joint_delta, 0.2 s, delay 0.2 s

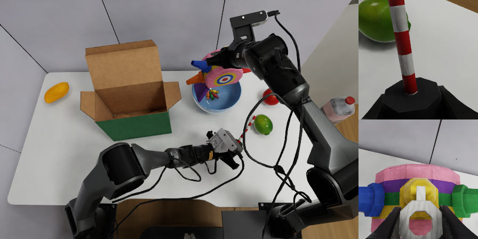R joints 29 97 -102 -15 61 19, 428 -132 350, 64 12 -76, 20 -98 2, 31. L joints -61 126 -65 16 -28 -27, 239 -183 80, 30 -82 -49, -84 -47 27, 39. Camera 1 -3 862, 41 3 -91, 0 -100 -4

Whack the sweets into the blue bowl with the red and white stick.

R498501491497496496469 L546603509502224675461
